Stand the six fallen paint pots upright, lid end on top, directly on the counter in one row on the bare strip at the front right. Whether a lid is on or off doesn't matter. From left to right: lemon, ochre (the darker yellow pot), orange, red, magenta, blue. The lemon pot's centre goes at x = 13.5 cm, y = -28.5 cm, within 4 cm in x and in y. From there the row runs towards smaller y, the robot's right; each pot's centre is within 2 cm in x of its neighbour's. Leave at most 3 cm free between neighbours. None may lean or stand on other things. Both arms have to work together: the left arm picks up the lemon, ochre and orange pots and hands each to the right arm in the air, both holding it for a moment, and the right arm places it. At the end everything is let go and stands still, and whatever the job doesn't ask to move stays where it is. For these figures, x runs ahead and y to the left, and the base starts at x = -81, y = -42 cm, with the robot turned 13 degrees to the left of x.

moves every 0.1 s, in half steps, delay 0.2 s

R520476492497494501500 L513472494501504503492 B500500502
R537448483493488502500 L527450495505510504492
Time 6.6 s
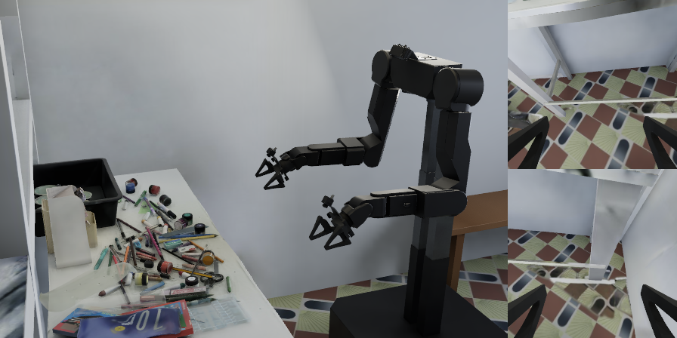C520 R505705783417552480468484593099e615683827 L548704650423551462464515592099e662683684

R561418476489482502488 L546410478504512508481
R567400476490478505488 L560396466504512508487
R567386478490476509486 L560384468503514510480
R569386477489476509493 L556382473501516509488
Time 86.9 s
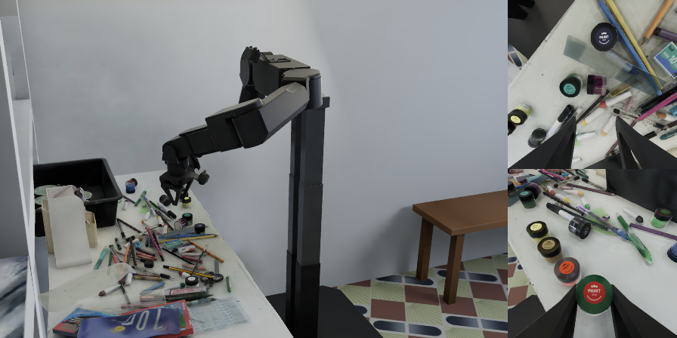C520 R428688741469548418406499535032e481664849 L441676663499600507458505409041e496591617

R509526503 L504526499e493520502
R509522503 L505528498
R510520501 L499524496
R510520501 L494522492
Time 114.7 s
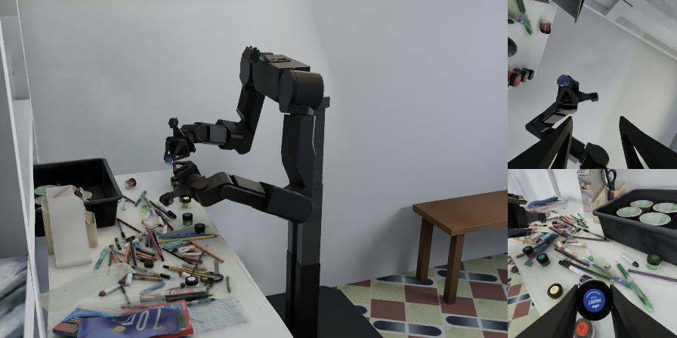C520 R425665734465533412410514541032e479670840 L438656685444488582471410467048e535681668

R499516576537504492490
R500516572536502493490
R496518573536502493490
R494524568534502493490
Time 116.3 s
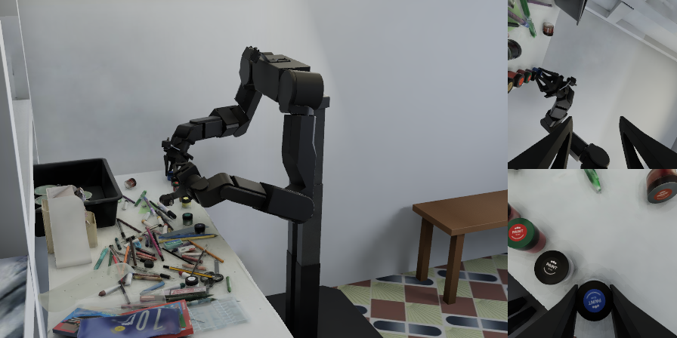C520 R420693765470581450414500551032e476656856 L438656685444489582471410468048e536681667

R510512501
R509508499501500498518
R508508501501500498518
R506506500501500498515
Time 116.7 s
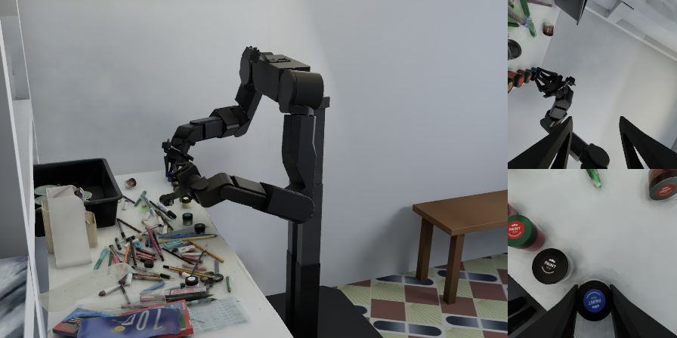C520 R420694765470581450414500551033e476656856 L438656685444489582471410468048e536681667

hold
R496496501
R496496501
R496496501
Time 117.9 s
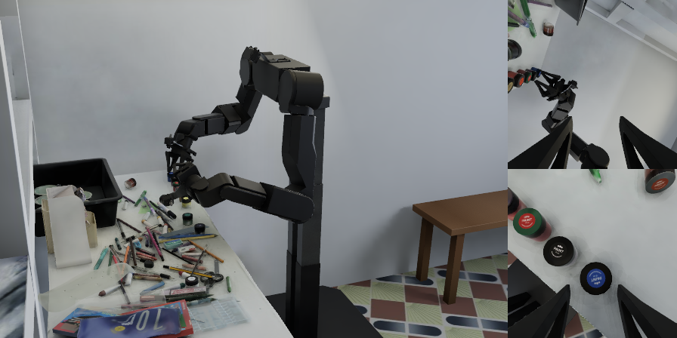C520 R423689769471582451414501552049e478653859 L438656685444489582471410468048e536681667

R511468510
R509472510
R510472508
R509470510
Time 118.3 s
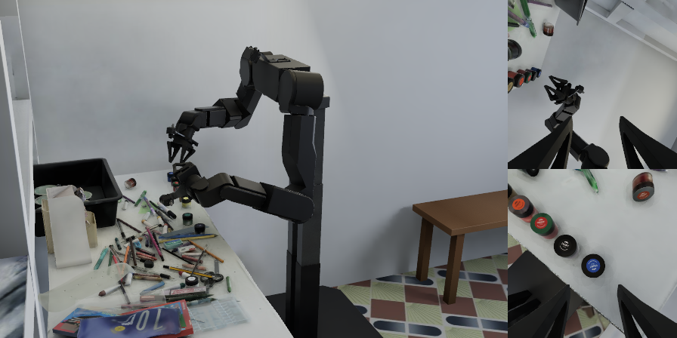C520 R425682772471582451414500551049e479648863 L438656685444489582471410468048e536681667

R510474508
R510476508
R510478508
R508476507
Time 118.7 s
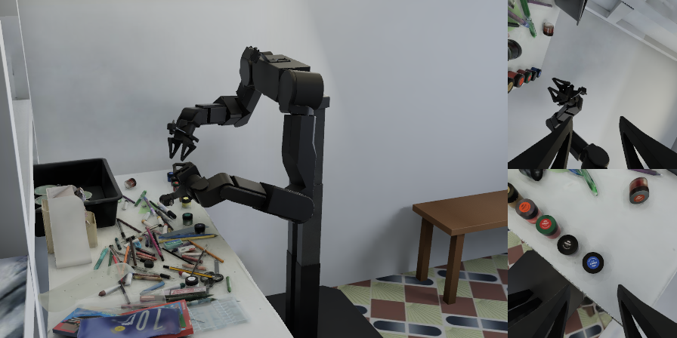C520 R426678773471582451414500552049e479646865 L438656685444489582471410468048e536681667

R511478506
R507484505
R508490503
R508494503
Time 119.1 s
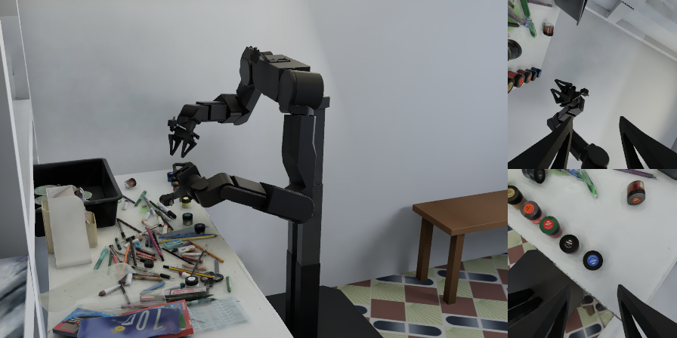C520 R426675774470582451414500552049e479645866 L438656685444489582471410468048e536681667

R508492503
R506492502
R506492502
R504494501
R504498499
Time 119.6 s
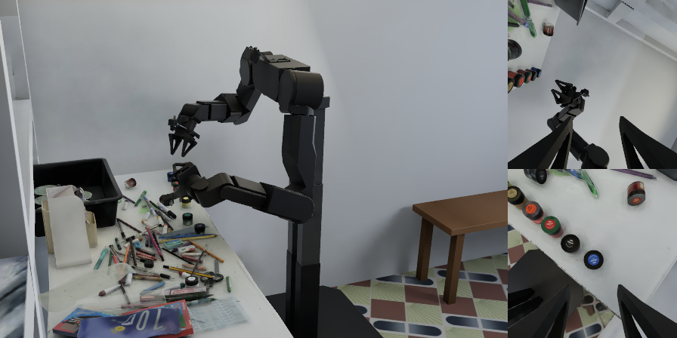C520 R426675774470582451414500551049e479645866 L438656685444489582471410468048e536681667

R502498501
hold
hold
hold
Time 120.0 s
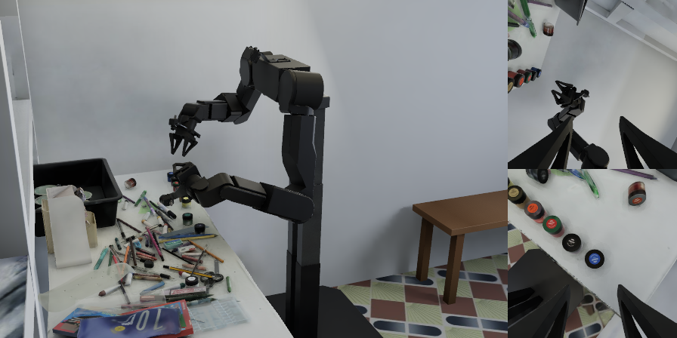C520 R427674774471582451414500551049e479644866 L438656685444489582471410468048e536681667

hold
hold
hold
hold
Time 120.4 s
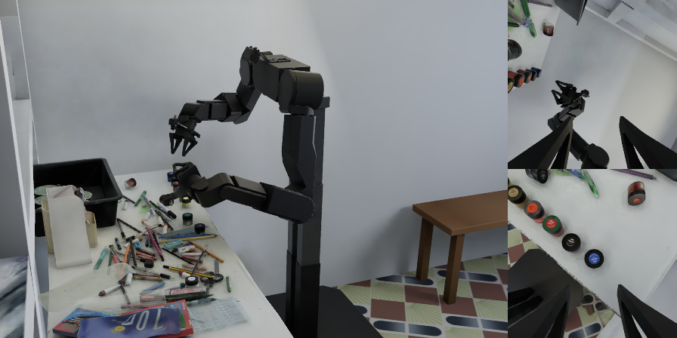C520 R427674774471582451414500551049e479644866 L438656685444489582471410468048e536681667

hold
hold
hold
hold
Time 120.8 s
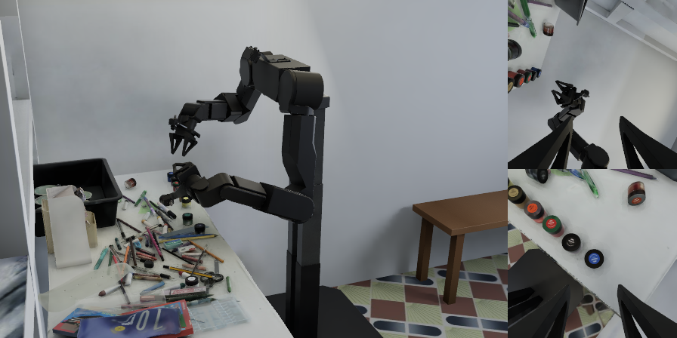C520 R427674774471582451414500551049e479644866 L438656685444489582471410468048e536681667

hold
hold
hold
hold
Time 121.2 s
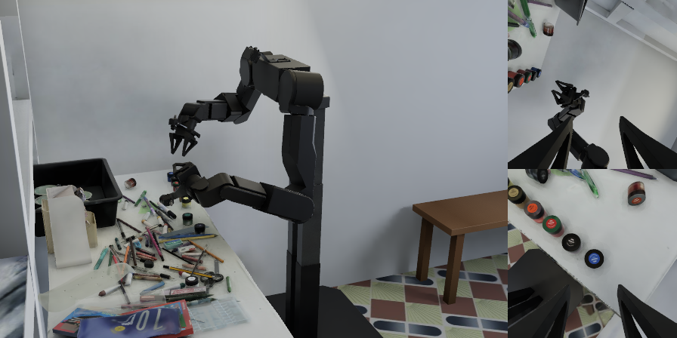C520 R427674774471582451414500551049e479644866 L438656685444489582471410468048e536681667

done
